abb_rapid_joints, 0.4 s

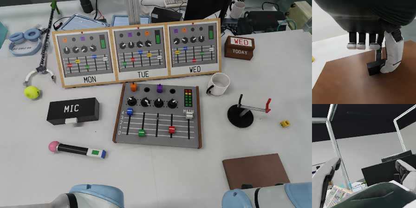R joints 84 -82 82 -189 -82 6, 774 -791 378, 59 72 38, 81 -50 -30, 94, tips 37 78 213, 34 190 206, 11 102 144, -14 105 142, -31 108 141. L joints 5 -183 -50 35 93 153, 56 -419 53, 0 -1 -100, -1 -100 1, 19, tips -28 101 209, -31 136 210, -15 98 148, 10 103 143, 26 109 141. Camera 157 -4 779, 46 -5 -89, -12 -99 0
T_ROB_R: MoveAbsJ [83.7,-81.6,82.1,-189.0,-81.7,6.0], vmax, fine, tool0;
T_ROB_R: g_MoveTo 94.0;
T_ROB_R: Set_thumb [37.4,78.2,213.0];
T_ROB_R: Set_index [34.0,189.6,206.1];
T_ROB_R: Set_middle [10.9,102.2,144.1];
T_ROB_R: Set_ring [-14.0,104.6,142.2];
T_ROB_R: Set_little [-31.4,107.9,141.3];
T_ROB_L: MoveAbsJ [5.5,-182.9,-49.7,35.4,92.5,153.0], vmax, fine, tool0;
T_ROB_L: g_MoveTo 19.4;
T_ROB_L: Set_thumb [-28.4,101.1,209.4];
T_ROB_L: Set_index [-30.8,135.6,210.1];
T_ROB_L: Set_middle [-14.5,97.8,147.9];
T_ROB_L: Set_ring [9.7,103.4,143.3];
T_ROB_L: Set_little [26.4,108.7,140.6];

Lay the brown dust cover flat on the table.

T_ROB_L: MoveAbsJ [5.3,-182.6,-49.7,35.5,92.4,152.4], vmax, fine, tool0;
T_ROB_L: g_MoveTo 53.0;
T_ROB_L: Set_thumb [-30.5,94.0,213.0];
T_ROB_L: Set_index [-33.6,151.2,214.7];
